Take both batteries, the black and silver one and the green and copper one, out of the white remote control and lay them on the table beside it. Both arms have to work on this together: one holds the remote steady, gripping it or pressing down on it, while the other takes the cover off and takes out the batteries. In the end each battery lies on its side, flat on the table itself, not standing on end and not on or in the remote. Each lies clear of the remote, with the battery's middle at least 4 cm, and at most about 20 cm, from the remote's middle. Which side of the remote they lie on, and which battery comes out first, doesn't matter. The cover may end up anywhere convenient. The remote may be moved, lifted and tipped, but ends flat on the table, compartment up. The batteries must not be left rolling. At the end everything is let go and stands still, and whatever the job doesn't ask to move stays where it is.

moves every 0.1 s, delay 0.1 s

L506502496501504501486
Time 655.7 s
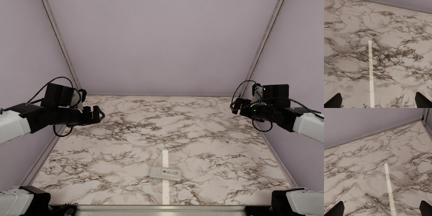C540 R592610384491556583596527492095 L430614369524568570596473494094

L511504493501508501486
L523508486502516502490
L533507481505524502500
L543506476507531503500
L549504475509536502500
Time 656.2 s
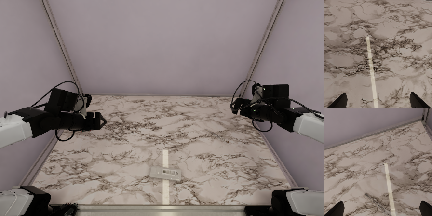C540 R592610384491556583596527492095 L435620364530570565595475483081

L552503474510538502500
L553504474510539502500
L553505473511540502500
L554505473510540502500
L554508472510540502500
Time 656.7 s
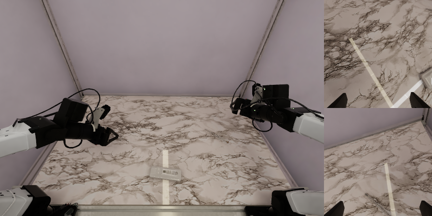C540 R592610384491556583596527492095 L454625353554569548577482439081

L554509471509540502500
L553509470509540501500
L552509469509541501500
L552507470509540500500
L553503471510540499500
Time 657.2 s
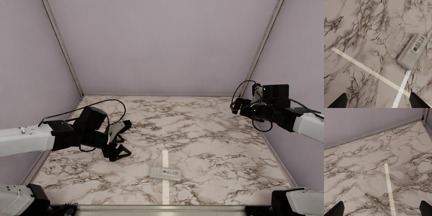C540 R592610384491556583596527492095 L471635340565573522543489410081

L552495476510538497500
L550491479510535495500
L543490482508530495500
L537492483507526495500
L534494485506522495500
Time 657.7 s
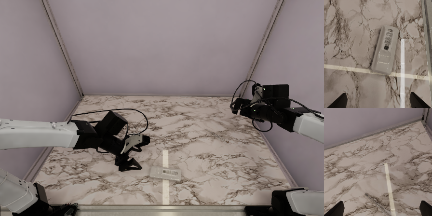C540 R592610384491556583596527492095 L485639332567574501507495400081

L533497486505520496500
L535503488503515496500
L537507491503512495500
L534507494502508494500
L531503498503505493500
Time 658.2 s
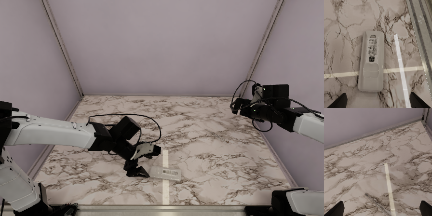C540 R592610384491556583596527492095 L493645328565576492492496400081

L525494501503503493500
L521487503503502493500
L516485504502502493500
L514486504502501494500
L513488503501501495500
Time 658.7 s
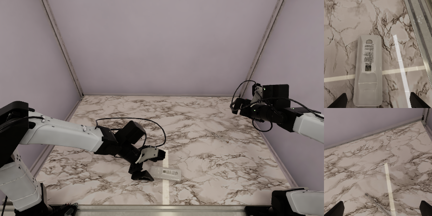C540 R592610384491556583596527492095 L497648327566574491489497401081

L512488503501501495500
L510490502501501496500
L507493500500501497500
L503497498
L502499497
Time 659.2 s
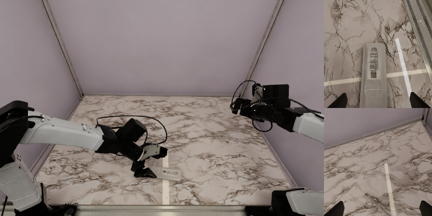C540 R592610384491556583596527492095 L500645328569572492489500401081

L501500498
hold
hold
hold
hold
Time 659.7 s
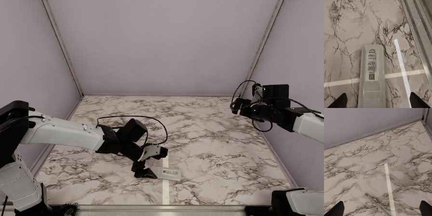C540 R592610384491556583596527492095 L500645328569572491488499401081

L506508502
L512515505
L517523507
L518525507
L516521506
L515518505502499498500
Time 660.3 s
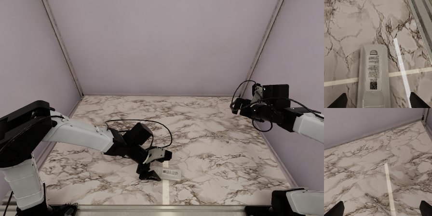C540 R592610384491556583596527492095 L505654329568573489487496401081

L512515504503498498500
L510514504503498498500
L507509505503498499500
L503505506503498500500
L500502506503498500500
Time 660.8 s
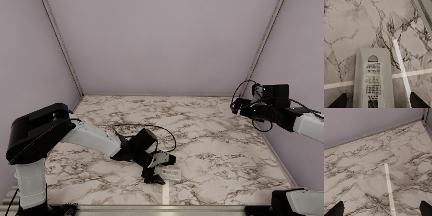C540 R592610384491556583596527492095 L508658328569571488487497401081

L500500506503498500500
L500500506503498501500
L499501505502498501500
L499501505
L498501503
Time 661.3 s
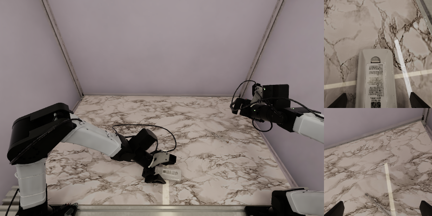C540 R592610384491556583596527492095 L509658329569571490488498401081

L498501502
L499501501
hold
hold
hold
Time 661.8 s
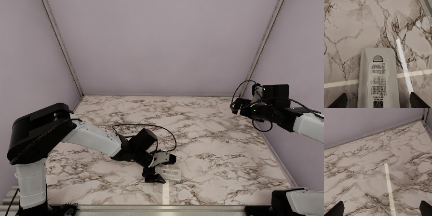C540 R592610384491556583596527492095 L509659330569572491488499401081

R500500500500500500460 L499500500500500500460
R500500500500500500460 L499500500500500500460
R500500500500500500460 L499500500500500500460
R500500500500500500470 L499500500500500500460
R500500500500500500476 L499500500500500500460
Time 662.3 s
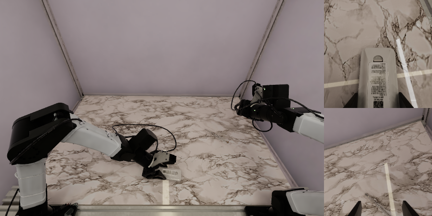C540 R592610384491556582596527492037 L509659330569572491488499401051

R500500500500500500490 L499500499500500500460
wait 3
R492505498498497501500
R484510496497494502500
R468519492494489503500
R453528488491483505500
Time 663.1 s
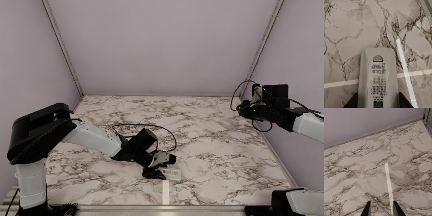C540 R591611384489556582596527494027 L509659330569572491488499401051

R441536484488479506500 L498498505500495500490
R437540483486477508500 L497495509500491500490
R434541481486476509500 L496494515500485500490
R433540481486476509500 L496492519500481500490
R432537481487475510500 L496492523500478500490
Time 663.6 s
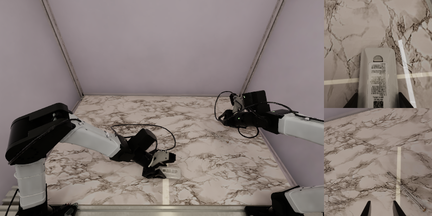C540 R570625378467568566594533514027 L508658331569572496496499400051

R431533483489475511500 L497492525501477500490
R432530484489476512500 L497492527501475499490
R431527485490476512500 L497492528501474499490
R436519488492478512500 L496493528501474498490
R439511492494480512500 L496493528501475498490
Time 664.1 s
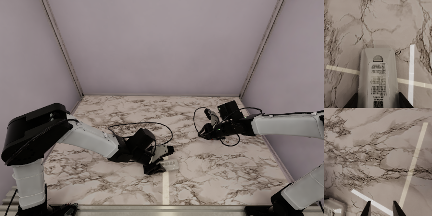C540 R545645368445576534583545533027 L506658340566573516525499403051

R445505494497483512500 L496496527502476498490
R449504494497485511500 L496498526502477498490
R454504490499489509500 L498500523502480498490
R457504488500493508500 L499502519501483499490
R464500490501496507500 L499506512500488500490
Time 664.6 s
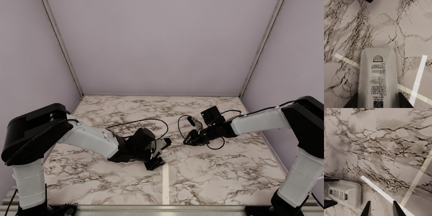C540 R529652363436574519574553542027 L504658348561573532548499412051

R471498493502498506500 L498509506500493502490
R481500497501500504500 L500507504500496501490
R486500499502501503500 L500507502500498502490
R491500500 L501507501
R494500501 L501507501
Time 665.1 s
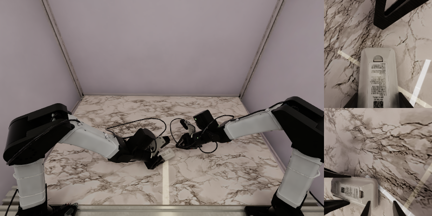C540 R522653361432571518571556544027 L503658349559573535552499415051

R497500501 L500507501
R498501500 L501507501
R498502500 L500507501
R498502499 L500507500
R499502499 L498506498
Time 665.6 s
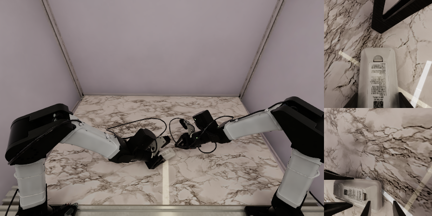C540 R521653361432570520570556544027 L504658350559572537553499415051

L497506498
L497506497
L497506497
L496506497
L496506497
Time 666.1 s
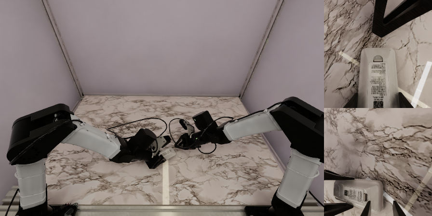C540 R521653361432570520570556544027 L505658350559572537553499415051

L496506497
R496503498 L496506497
R492506497 L496506497
R488509496 L496506497
R486509497 L496505497
R490504500 L496505498
R494499503 L497504498
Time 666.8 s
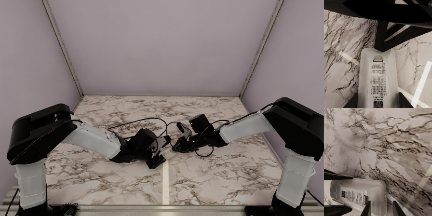C540 R518657359432571518571555544027 L505658350559572537553500416051

R497496505 L497504498
R498496504 L497504498
R498497503 L497504498
R498497503 L497504498
R498497503 L497504498
R498497502 L497504498
R498497502 L497504498
R498497502 L497504498
R498497502 L497504498
R498497502 L497504498
R498497502 L497504498
R499498502 L497504498
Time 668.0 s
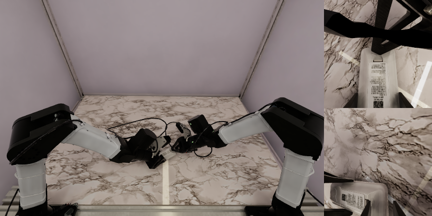C540 R517656359432571520571556544027 L505658350559572537554500416051

L497504498
L497504499
L497504498
R500502499 L497504498
R498504499 L498504499
R499507498499500499500 L498504498
R501509497 L498503499
R500505496 L498503499
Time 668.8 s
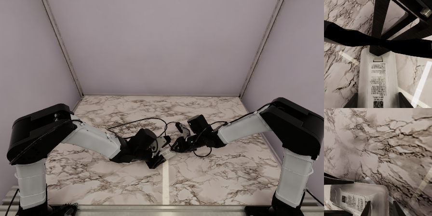C540 R517658359432571519571555544027 L505658350559572537554500416051

R498501496499499501500 L498504498
R497500494 L498503499
R496500494499498501500 L498503498
R497500494 L498504498
R498500495 L498503499
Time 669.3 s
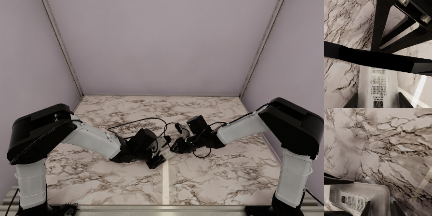C540 R516658359432571519570556544027 L505658350559572537554500416051

R498500495 L497503499
R498500495 L498503498
R498500495 L498503498
R498500495 L497504499
R498500495 L498503499
R498500495 L498504498
R498500496 L498503499
R498500496 L497503499
R498500496 L498503498
R499500496 L497504499
R499500496 L498504499
R499500496 L498503499
R499500496 L498503499
R499500496 L498503499
R499500496 L497503499
R499500496 L498503499
R501503499498498501515 L497504499
R503505502498498501515 L498504499
R502504502498498501511 L498504499
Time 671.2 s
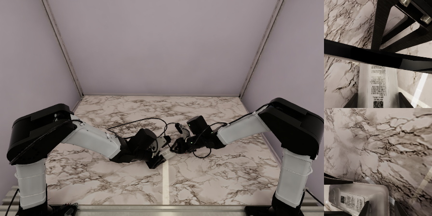C540 R516657359432570520570556544035 L504658350559572537554500416051

R501506500 L500504500
R508503504499499499500 L502500501501500499490
R513500507 L504497502
R519497511499500499500 L503497502
R524494514500501498500 L504497502
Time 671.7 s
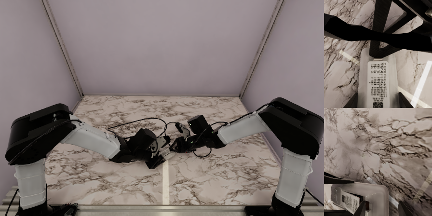C540 R516657359430569518569558545041 L504658350558573537554500416051

R522495514501503497500 L504497502
R520494515503504496500 L504497501
R518495516504505496500 L504497501
R518497517504505496500 L504498501
R518498517504505496500 L504497501
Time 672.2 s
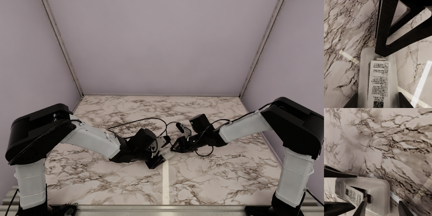C540 R517656358428568514566560545041 L504658350558573537554500416051

R518498518504506495500 L504497501
R516498516504505496500 L504497501
R511499512503504496500 L504498501
R506500507502503497500 L504498501
R503502504501502498500 L504498501
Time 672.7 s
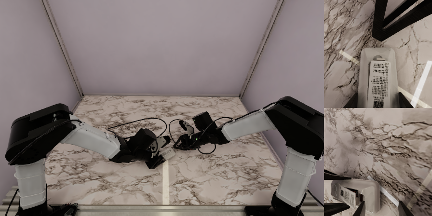C540 R521655361431570518569557544041 L504658350558573537554500416051

R501500503 L504497501
R499499503 L504497501
R499499502 L504497501
R498498502 L504497501
R498498501 L504497501
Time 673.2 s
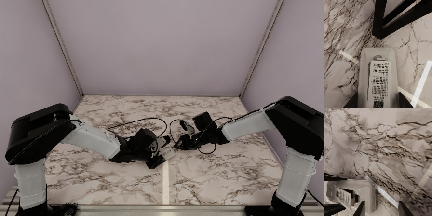C540 R522656362432571519571556544041 L504658350558573537554500416051

R498498501 L504498501
R498498501 L504497501
R498498501 L504497501
R498498501 L504498501
R498499501 L504497501
R502492503501499501509 L504497501501500498517
R505486506501499501509 L504497501501500498517
R505484504503495499506 L500494499503500495516
R502484500505491497500 L499487501505499491500
R497488492510482494500 L494485500507499488500
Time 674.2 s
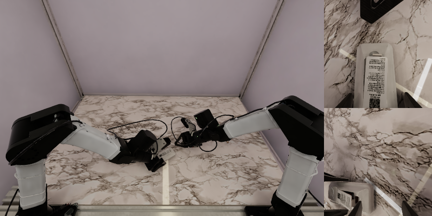C540 R524653365432571521571554545049 L504660349558573537553501415066

R495492486513475490500 L491484498507499487500
R493494482516471488500 L490485497507499486500
R492493481517469487500 L492484498508499485500
R492494480516472489500 L493484499508499484500
R494496482514475489500 L493485499508498484500
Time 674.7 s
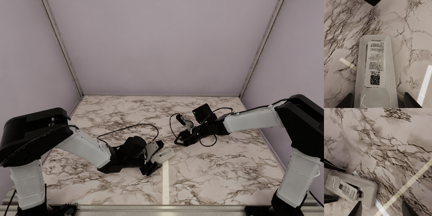C540 R521648364435574517559536572049 L498660345566562542553501415066

R497499485511480491500 L494486500507498486500
R498500488510483491500 L496487501506498487500
R496499487511480492500 L500489502505499490500
R494498486513475491500 L502491503504499491500
R492497485515468493500 L502493503502499493500
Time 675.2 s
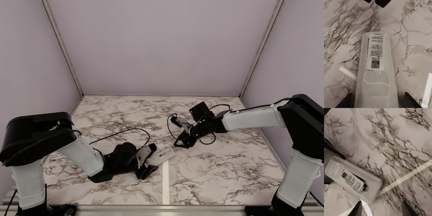C540 R520646361437577513544521587049 L495659344572553545552501415066

R491498485516462494500 L501496503502499495500
R492504484512459497500 L501496503501499496500
R492510482508458499500 L501496503500498497500
R494517481502462500500 L501496503
R498519481499467501500 L501496503
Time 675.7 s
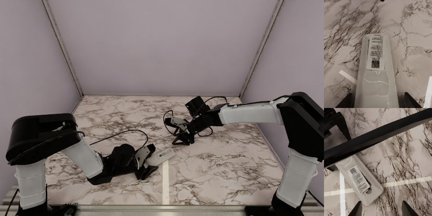C540 R516642361436576505509501600049 L495659344573550546552501415066

R500515483496473502500 L501496503
R500512483495478503500 L501496503
R498512483494476504500 L501496503
R498513483493472505500 L501496503
R497515484492469506500 L502496503
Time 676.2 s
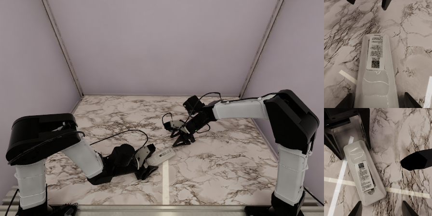C540 R514644361434574487478497597049 L495659344573550546552501415066

R499515482492467507500 L501496503
R502514478491471506500 L501496503
R503511476490476505500 L502496503
R504507476490484503500 L501496503
R505505478490490502500 L501496503
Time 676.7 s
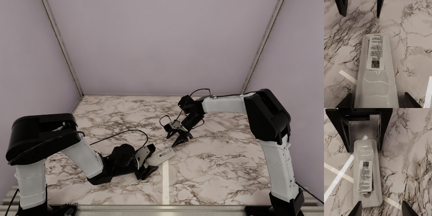C540 R512647361437571468450495587049 L495659344573550546552501415066

R505505481490494501500 L501496503
R504506483490496500500 L502496503
R503506486491498500500 L501496503
R502506487491498500500 L501496503
R502507488492499500500 L501496503
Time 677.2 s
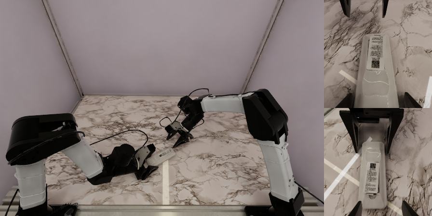C540 R513647359438569463446496584049 L495659344573550546552501415066

R502505491494499500500 L501496503
R501502495496500500500 L502496503
R501500497 L501496503
L502496503
L501496503
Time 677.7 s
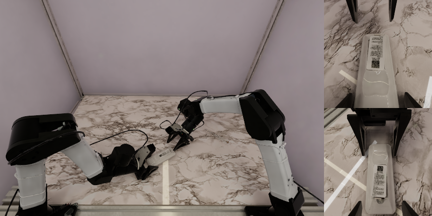C540 R513648356438567459446501584049 L495659344573550546552501415066

R501502501 L501496503
R501502501 L502496503
L502496503
L502496503
L501496503
R496505496501503499484 L502496503500499498460
R492508492501505499484 L502496503500499498460
R488511489501507499489 L502496503500499498460
R483504492503507501500 L502496502500499498460
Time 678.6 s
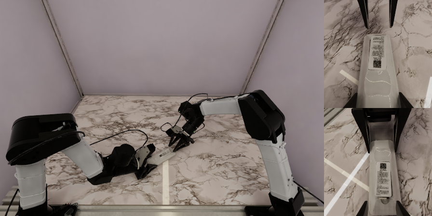C540 R515654354439567458449507586034 L495659344573550546553501415051

R480498497506505502500 L502496502500499498460
R480498498506503502500 L502496502500500498460
R483499497505501501500 L501500501
R485499495505500501500 L501503501499500499490
R487499493504499500500 L501503500
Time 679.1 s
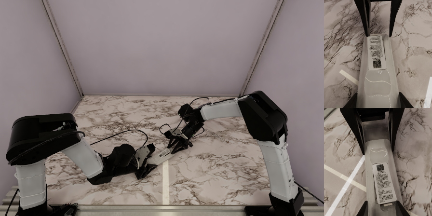C540 R512654354435566463454504589034 L495659344573550547553501415051

R491499493503499499500 L501503500
R495498496 L500503500
R496498496 L500503500
R497498496 L500503499
R498497496 L500503500
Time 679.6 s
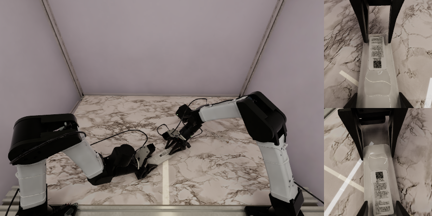C540 R510655353435566464453502588034 L495659344573549547553501415051

R499497497 L500503499
R500496499 L500503500
R500496499 L500503499
R501497499 L500503499
R501497499 L500503500
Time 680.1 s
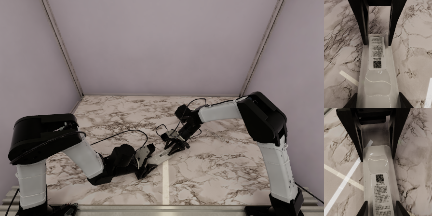C540 R509655353436568465453501588034 L495659344573549547553501415051

R501497500 L500503500
R501498500 L500503500
L500503499
L500503499
L500503499
L500503500
L500503499
L500503499
L500503500
L500503500
R499499501500500501495 L500503499
R499499501500500501495 L500503499
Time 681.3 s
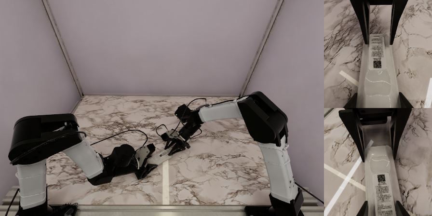C540 R509654352436568464453502588033 L495659344573549547553501415051

R499499500500500501492 L500503499
R500500500500500501492 L500503500
R500500500500500500492 L500503500
R500500500500500500492 L500503499
R499500500500500500492 L500503499
